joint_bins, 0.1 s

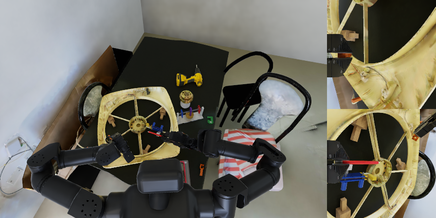R joints -61 -66 71 -141 -61 42 -6, 411 -29 144, 47 63 -62, 88 -36 30, 6. L joints -100 67 -116 -142 -55 27 -98, 405 287 139, 53 41 -74, -60 80 1, 8. Camera -105 -22 1185, 57 -1 -82, -4 -100 -2

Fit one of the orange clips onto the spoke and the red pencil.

124 137 132 136 140 127 141 0 121 126 120 127 130 131 130 0
